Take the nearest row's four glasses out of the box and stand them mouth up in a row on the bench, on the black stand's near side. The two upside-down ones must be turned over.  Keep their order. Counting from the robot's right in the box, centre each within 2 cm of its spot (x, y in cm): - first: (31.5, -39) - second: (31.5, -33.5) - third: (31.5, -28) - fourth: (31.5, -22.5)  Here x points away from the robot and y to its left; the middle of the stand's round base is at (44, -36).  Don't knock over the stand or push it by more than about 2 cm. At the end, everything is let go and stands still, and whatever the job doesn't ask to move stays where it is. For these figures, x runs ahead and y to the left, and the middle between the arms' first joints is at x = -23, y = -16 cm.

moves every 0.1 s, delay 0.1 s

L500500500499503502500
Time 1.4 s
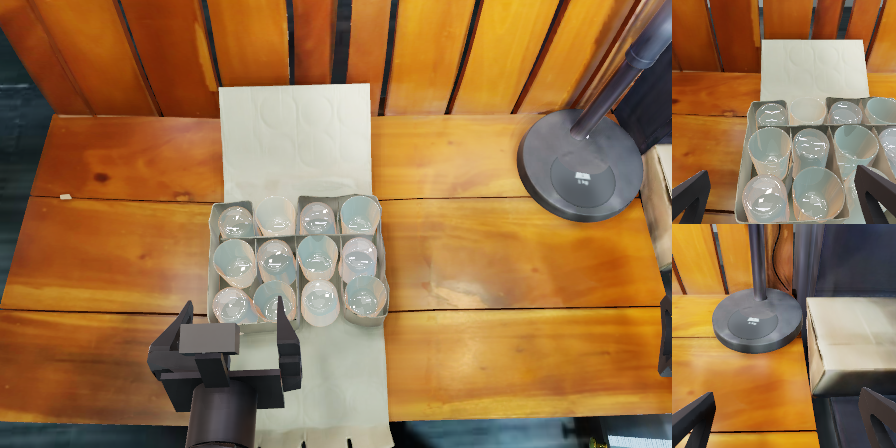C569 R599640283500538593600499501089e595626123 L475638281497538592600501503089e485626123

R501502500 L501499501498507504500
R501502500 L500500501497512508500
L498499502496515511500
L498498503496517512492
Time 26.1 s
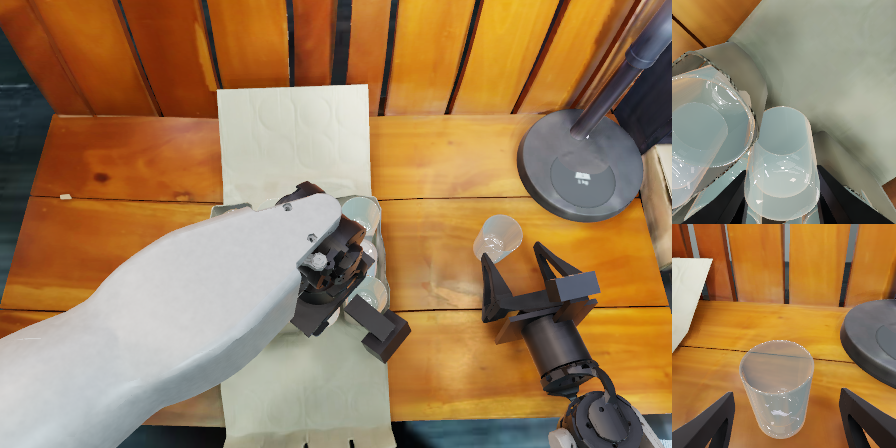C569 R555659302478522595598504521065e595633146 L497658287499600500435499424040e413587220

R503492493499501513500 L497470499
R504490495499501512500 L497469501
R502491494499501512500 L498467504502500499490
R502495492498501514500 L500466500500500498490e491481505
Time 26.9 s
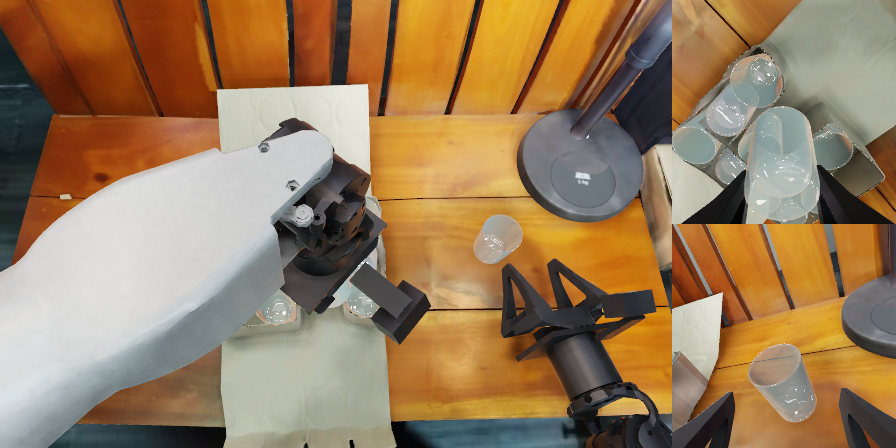C569 R558653296473518595590540518065e591631137 L500634289508600502435507425040e409578223

R507489491497502519500 L526502498499500482490
R504490491497502520500 L529507497499501481490
R503488491497502521500e497496490 L528507498499501481490
R503489491497502521500e501496490 L529504500499500480490
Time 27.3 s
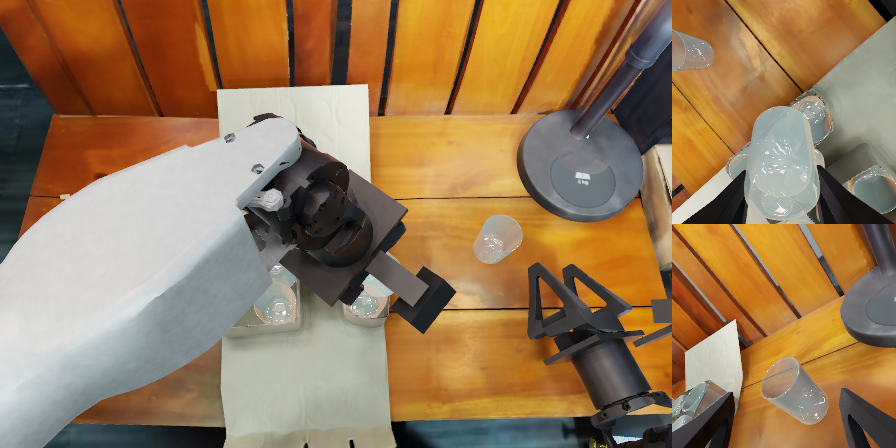C569 R563648294472513595576564513065e589630134 L511632290534594503438525426040e408581220

R504490491498501519500 L530503501499500480490
R506490491498501519500 L531504500499501480490
R506489491497502520500 L531504500499501480490
R503488491497502520500e501496490 L532504500499501479490
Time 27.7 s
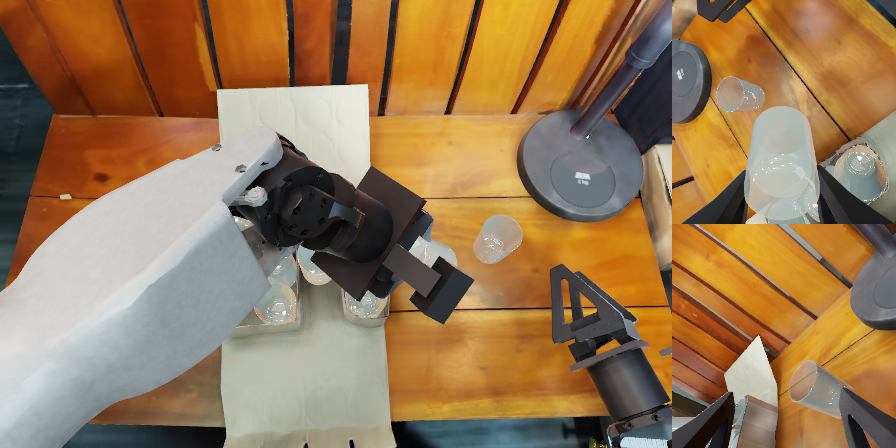C569 R565643291470509595555583510065e588629131 L523632292559581504447542426040e410586217

R503489491498502520500e507497491 L532504500499501479490
R505490491498501519500 L532504500499500479490
R508491491497501519500 L532503499499500480490
R506489492497502520500e499496491 L532502500499501480490
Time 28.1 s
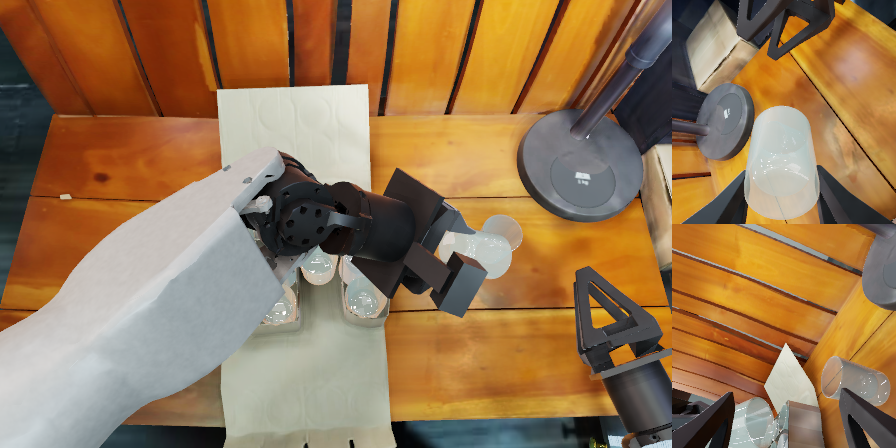C569 R566639288470504595533594507065e587628128 L533632294577563504459555427040e414593215

R504488492497502520500e505496491 L533502500499501479490e524528493
R503490492498501518500 L532501501499501479490e527529493
R505492492498501515500 L530503499498501481490
R504496494498501511500e508497493 L522504497498501487490
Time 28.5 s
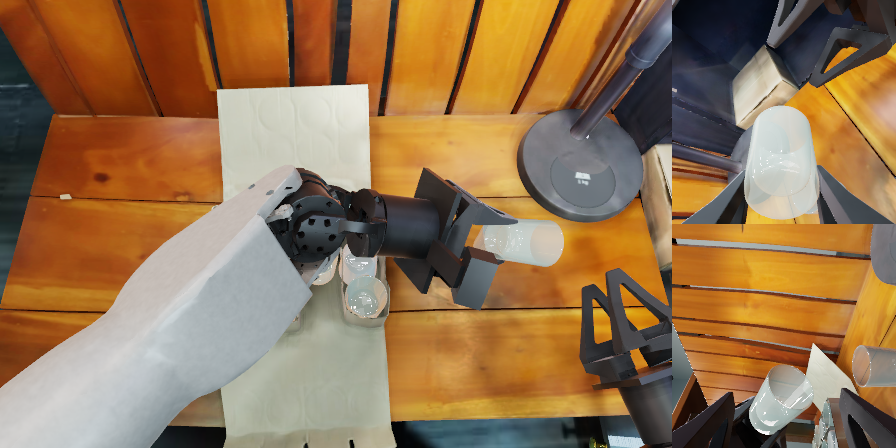C569 R568633286471499596505600503065e587626125 L545630296592539504475565429040e422602213

R500497496499501507500e516499495 L518501499499500489490
R500499497499500503500 L515499500500500490490
R502499498 L513499502500499491490
R502499498500501502500 L512500501499500492490
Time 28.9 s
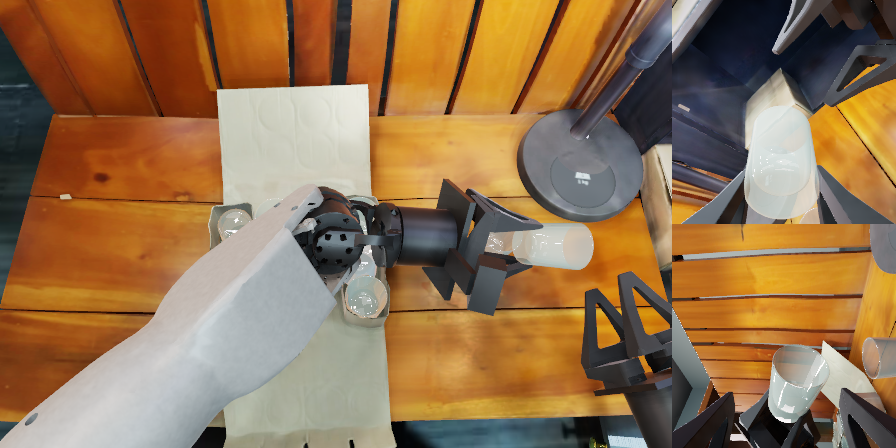C569 R569632285472497596493600501065e590626124 L553632296597523502486568428040e429608212

R500500497500500503500e512499498 L510500499499500493490
R500501497e515500498 L507501499499500495490
R500502498 L506500499500500496490
R500502499 L507499500500500495490
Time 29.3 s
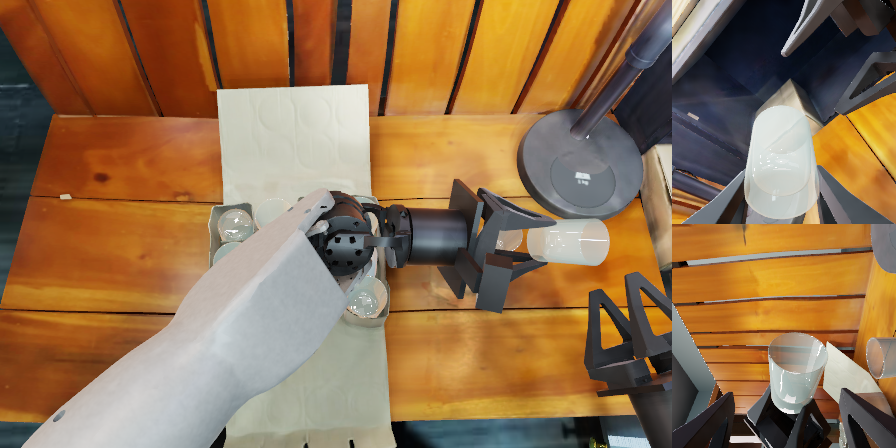C569 R570631284473497596490600501065e593626123 L556632296599516502490569428040e432610212

L509499500500500494490
L507500499499500495490
Re507500500 L504501498
Re507500500
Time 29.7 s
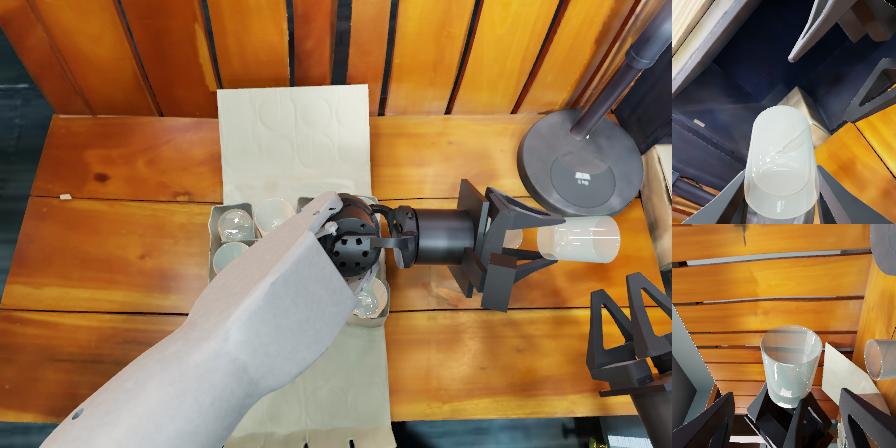C569 R570631284473497596491600501065e594626123 L558631296599511502494570429040e435612212

hold
hold
hold
hold
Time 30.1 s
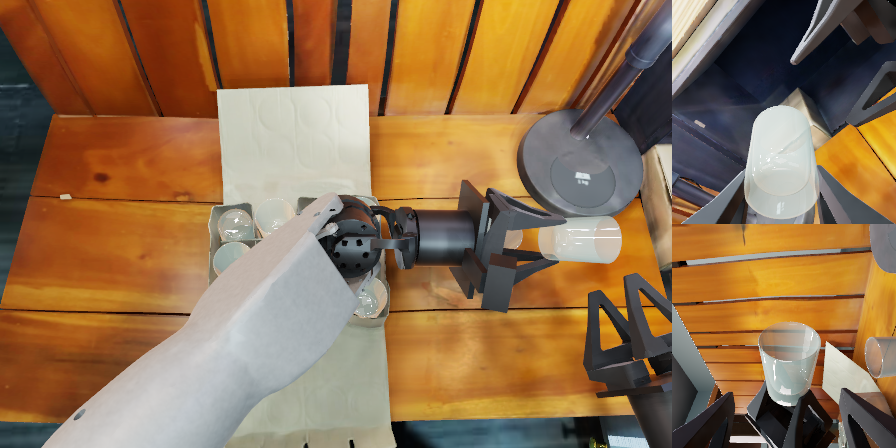C569 R570631284473497596491600501065e595626124 L559631296600510502495569428040e435612212

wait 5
R498500507
R496500513
R492500524
R488498533
R488497532
R490496527e501510528
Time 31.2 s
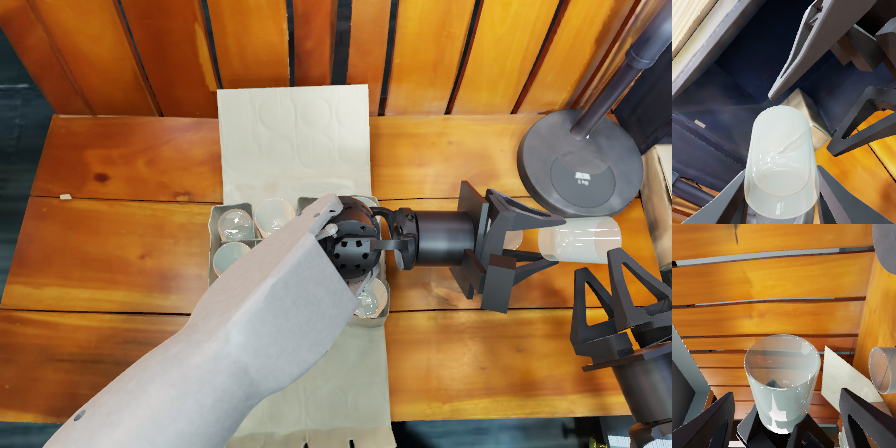C569 R567632292473497596491600500065e594629131 L559631296600509502495569428040e435612212

R495498517e506506518
R497500510
R500500504499499500471
R500501502499499500471
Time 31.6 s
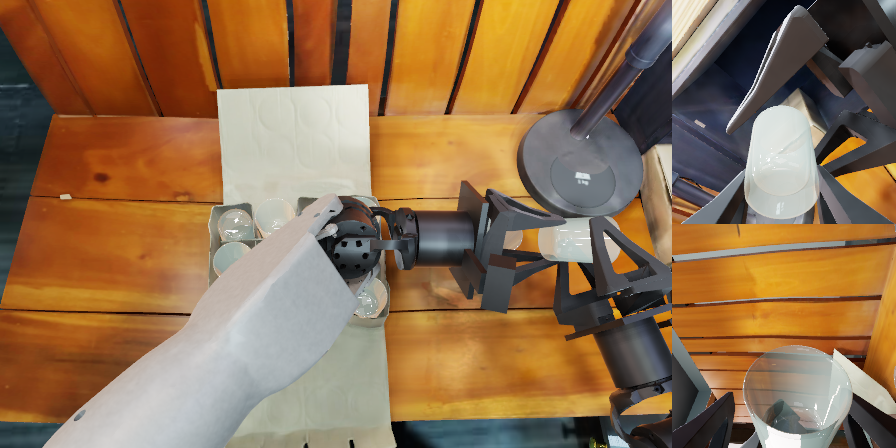C569 R563631298472496596490599501059e594631138 L559631296600509502495569428040e435612212

R501501500500500500482
R501500500500500500493
R500500500500500500493
R500499501501500500493
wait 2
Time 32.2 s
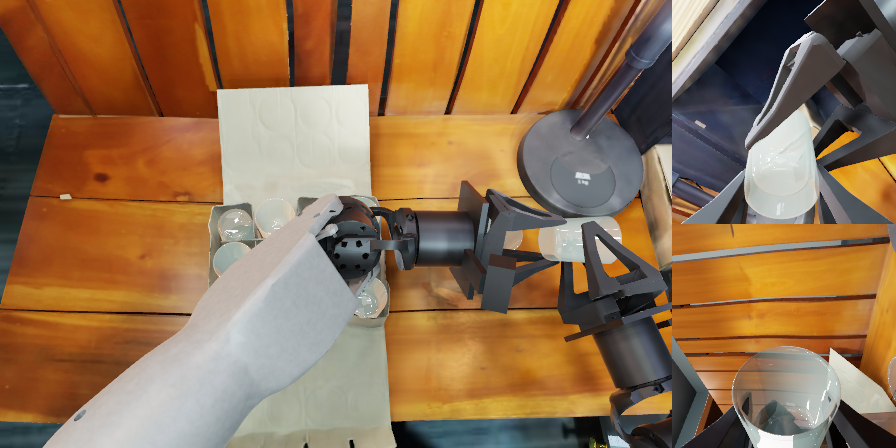C569 R563632298472497596490599500043e594631138 L559631296600509502495569428040e435612212

hold
hold
L500500500500500500517
L500500500500500500517
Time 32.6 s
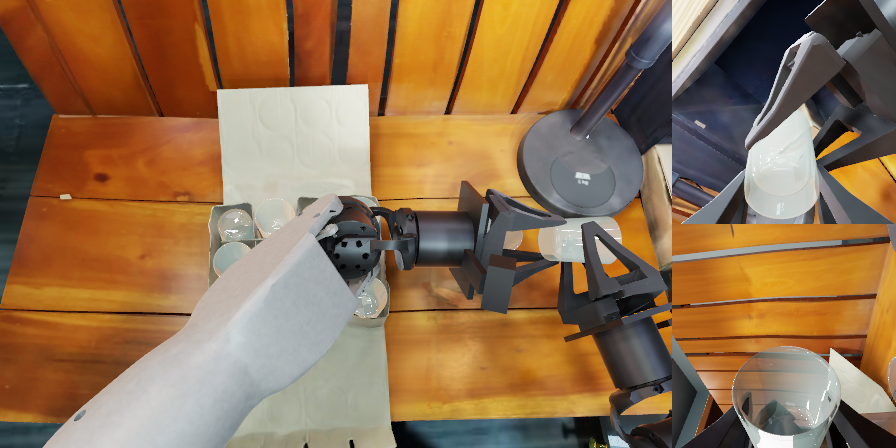C569 R563632298472497596490599500043e594631138 L559631296600509502495569428041e435612212

L500500500500500500513
hold
hold
hold
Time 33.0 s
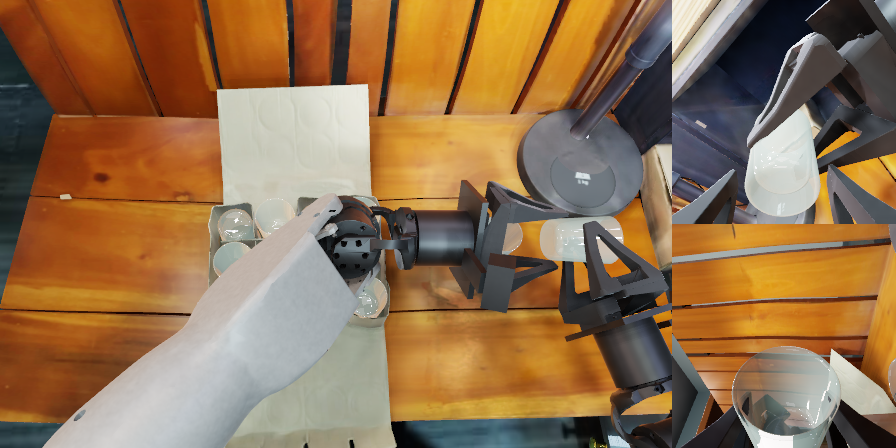C569 R564632298472497596490599500043e594631138 L559631296600509502495569428054e434612212

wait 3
L492500500
L485499500
L472501500498499506500
L461504500497498511500
L470502501498498508500
L470503501496498511500
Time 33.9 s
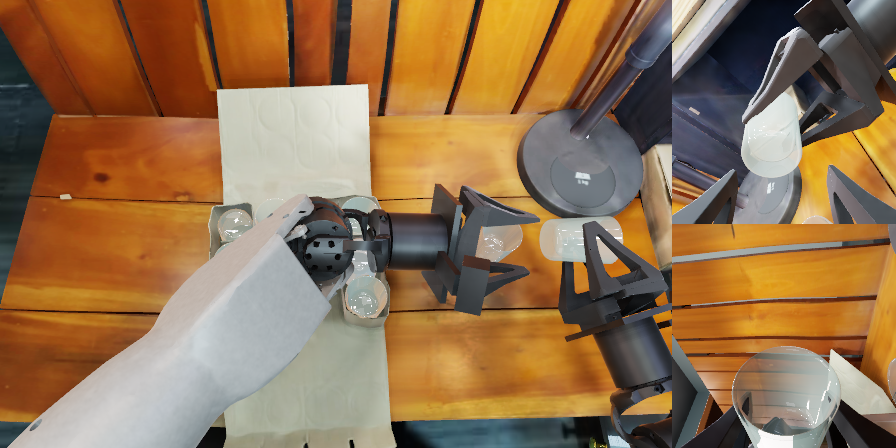C569 R564632298472497596490599500043e594631138 L549632295599516503491566426054e428609210

Re506500501 L468506498494497516500
Re507500501 L477501497497499511500
R502500500 L470502502497497512491e481486495
L465505501494497516491
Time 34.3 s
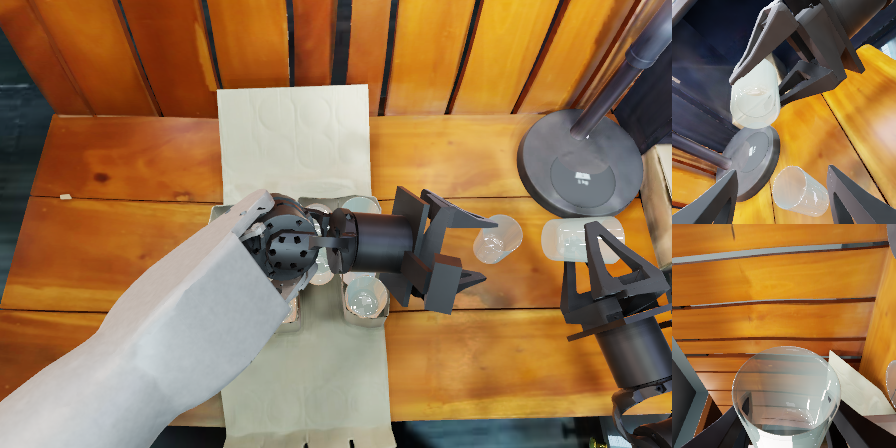C569 R564632298472497596490600500043e595631138 L541634294595531504484560422054e420603208

L476501498496498511495
L471503500496498512492
L466505500494496515492
L476501498496498511495
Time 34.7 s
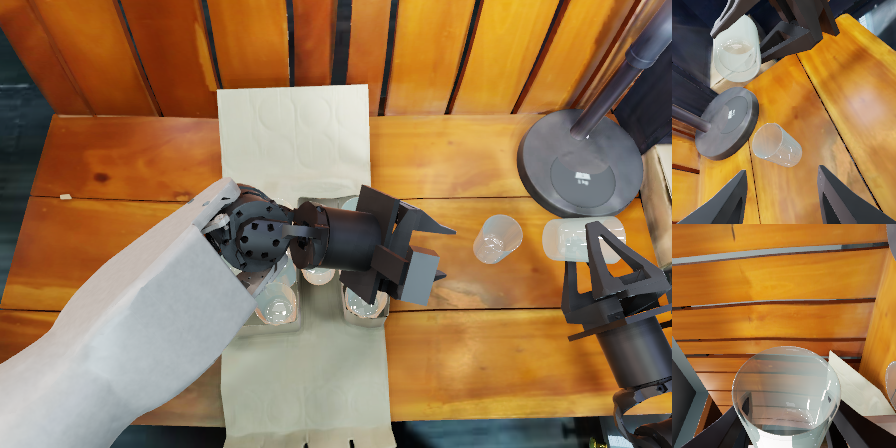C569 R565632299472497596491600500043e596631138 L530636294588547505477551417043e415599207

L471501501497498512492
L465505500494497516492
L476502500496498511495
L472500502497498512492
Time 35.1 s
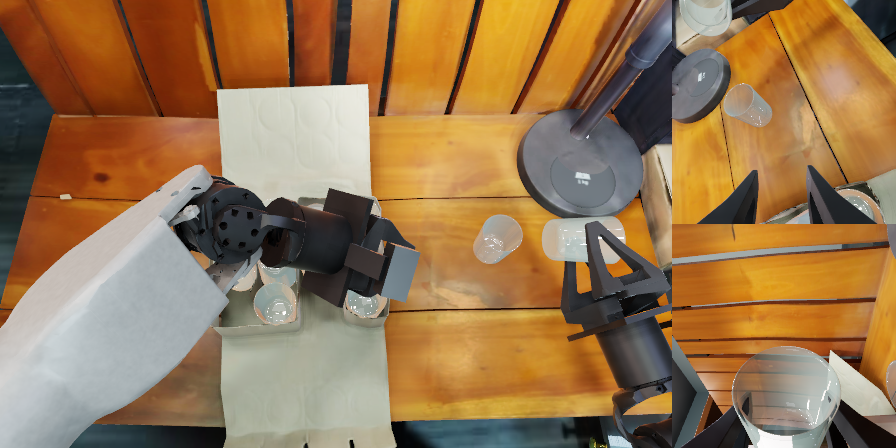C569 R564632298472497596490600500043e596631138 L520638292578562502472538412029e409593207

L467504499495497516492
L475502499496498512495e494492499
L472500502497498511493e493491499
L467504500495497515493
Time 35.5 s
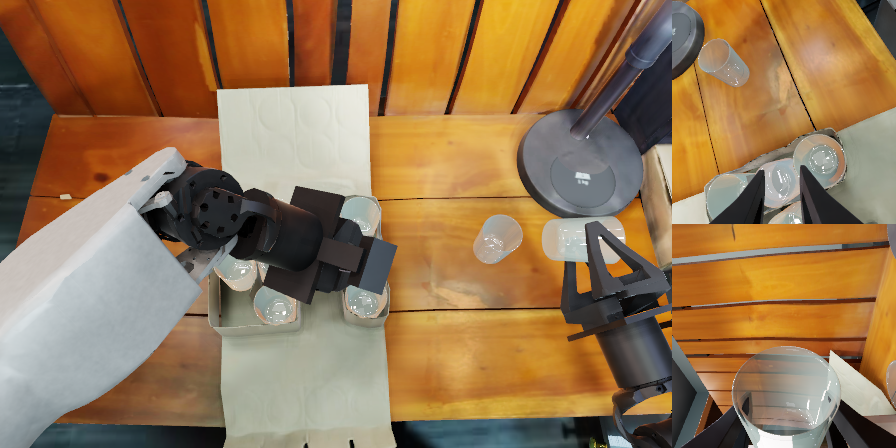C569 R564632298472497596490600500043e596631138 L510639292566575500469527409021e406588207

L475506497495498512500
L472503500496498512500
L467501502496497515500
L473501502497497512500
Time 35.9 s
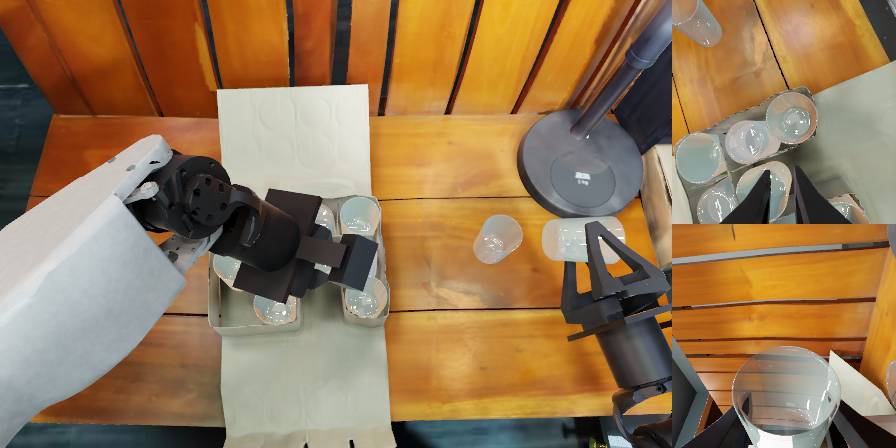C569 R564632298472497596490600500043e596631138 L499641290551586495467514406014e404585208

L476502502497498510500
L476505500496498510500
L477505500497498510500
L484506502499498507500
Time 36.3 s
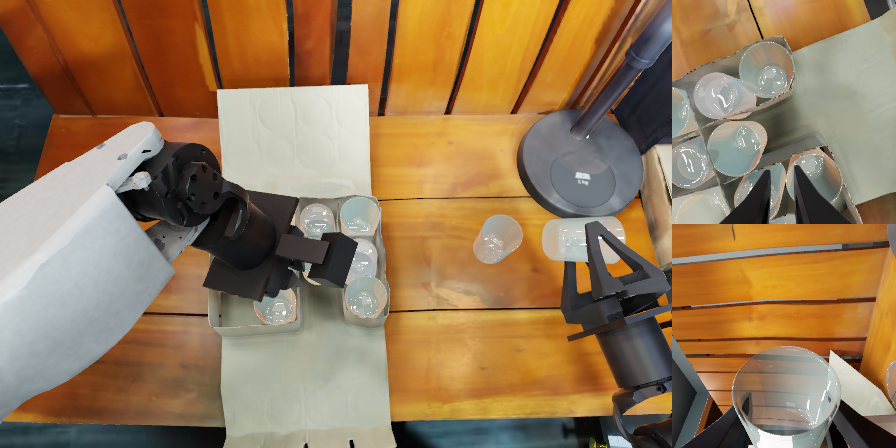C569 R564632298472497596490600500043e596631138 L490643290538592491468504405014e403582209

L489509502499499504500
L493511500
L494510500499500502500
L496506500
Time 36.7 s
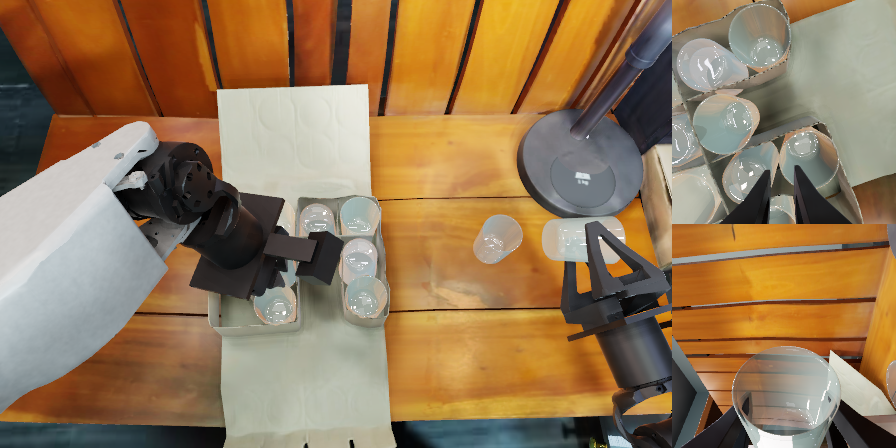C569 R564632298472497596490600500043e596631138 L486646290534594490470501405014e402581210

L499506500
L500507500
L500509500
L500508499
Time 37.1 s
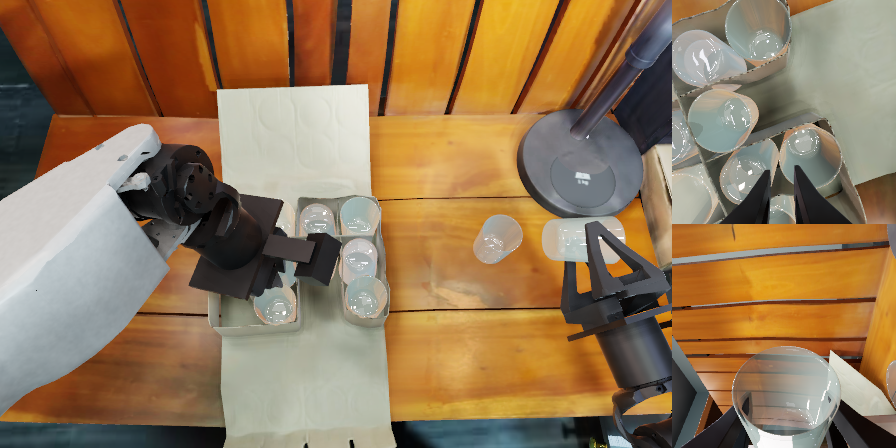C569 R564632298472497596490600500043e596631138 L485648291533594490470501405014e403582210

L500505499
L499502499
hold
Le502504498
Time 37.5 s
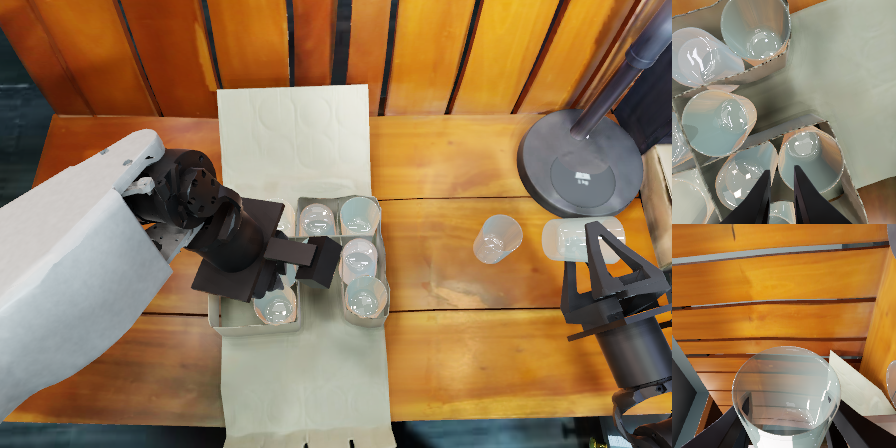C569 R564632298472497596490600500043e596631138 L485649290533594490470500405014e403582210

R500500501500500499490e500500501
R500502501500500496490e500500501 L500502499e500499501
R501505502500500492504e500501502 Le499497502
R501507503501500489500e499501503 L499499501
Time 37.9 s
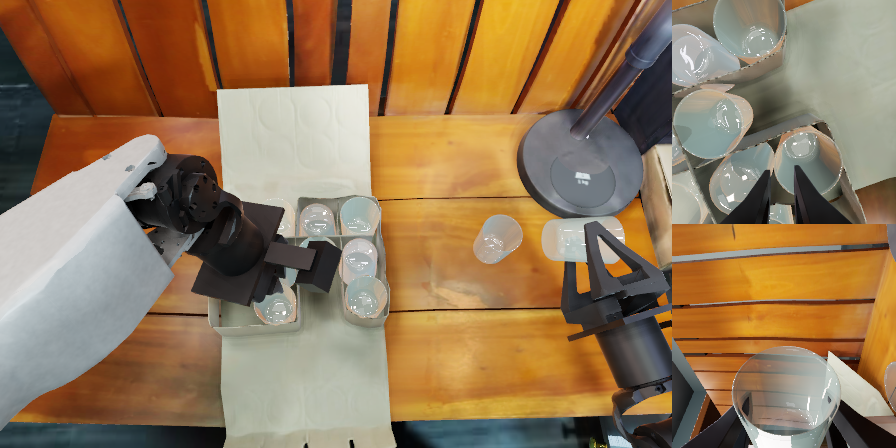C569 R564632299472498596494600501043e596632138 L485651289532594489469500405014e403583209

R502509504501500486500e498501504 L499495505
R502510505501500483490e497501504 L500498502
R503512506501500480490e497502505
R504514507501500479504e497502506 L500501499
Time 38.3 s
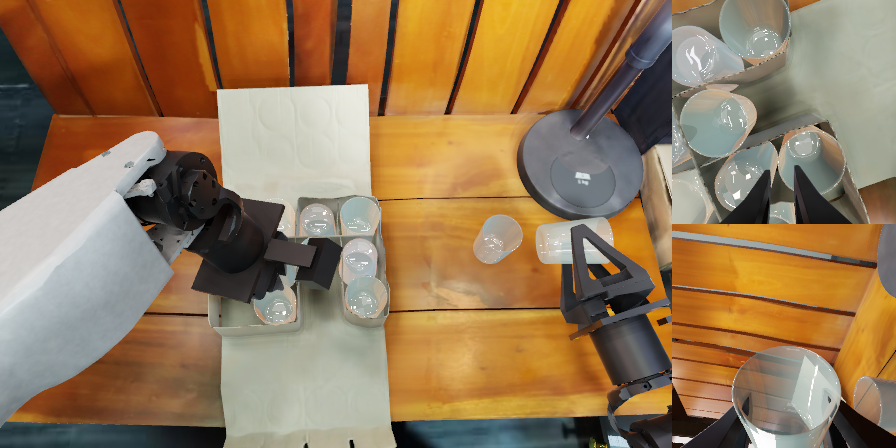C569 R564636299472502596512599502043e596632139 L485650290533594490470501405014e403583210

R506515507501500477500e496502506
R507516507501500475500e496502506
R509517507501501474490e496502506
R509517508500501474490e496502507
